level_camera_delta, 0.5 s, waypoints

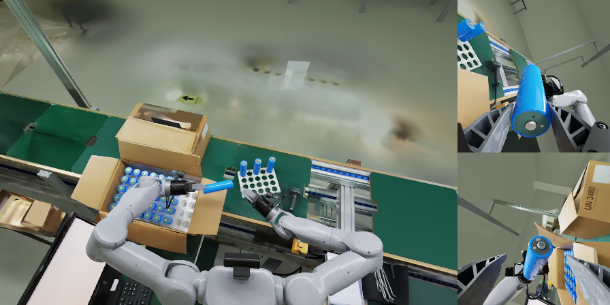R 62 1021 487, -78 -17 60, -1 97 26, 68. L -108 1008 489, 98 17 8, 19 -91 -36, 39. Camera 1354, 0 83 56, 100 0 0

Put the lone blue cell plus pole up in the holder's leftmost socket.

R482500502498499506499 L526501516496498486461
